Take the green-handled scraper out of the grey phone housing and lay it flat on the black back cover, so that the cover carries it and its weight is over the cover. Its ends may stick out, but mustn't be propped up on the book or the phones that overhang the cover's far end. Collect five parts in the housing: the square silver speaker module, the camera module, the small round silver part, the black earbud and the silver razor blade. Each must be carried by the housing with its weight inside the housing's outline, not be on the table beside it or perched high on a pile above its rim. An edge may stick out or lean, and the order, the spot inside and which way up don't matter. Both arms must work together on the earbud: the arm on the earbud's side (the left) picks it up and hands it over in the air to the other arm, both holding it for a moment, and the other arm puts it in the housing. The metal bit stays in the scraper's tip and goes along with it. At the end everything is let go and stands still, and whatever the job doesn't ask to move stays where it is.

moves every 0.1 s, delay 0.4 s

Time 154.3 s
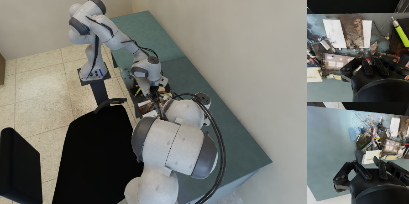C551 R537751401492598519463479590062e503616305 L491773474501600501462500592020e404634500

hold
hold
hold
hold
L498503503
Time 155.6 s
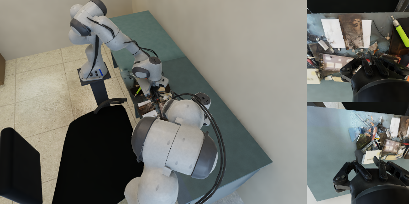C551 R537751401492598519463479590062e503616305 L491775475499600500462499592020e405635499

L503504502
L503503502
L503503502
L503503502
L503503502
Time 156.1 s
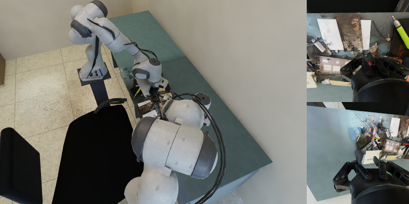C551 R537751401492598519463479590062e503616305 L490778475498600500461499592020e405636499

L502503502
L501503503
L499503503
L499503503
L499503503
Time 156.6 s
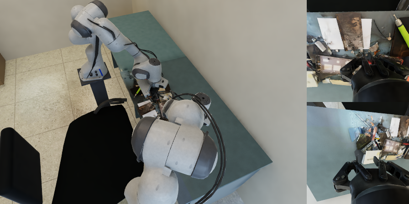C551 R537751401492598519463479590062e503616305 L491778475499600500462500592020e406636499

L499503503
L499503503
L498503503
L498502503
L498501503
L498501503500500500480
L498501503500500500480
L498501503500500500483
L497498501500500500494
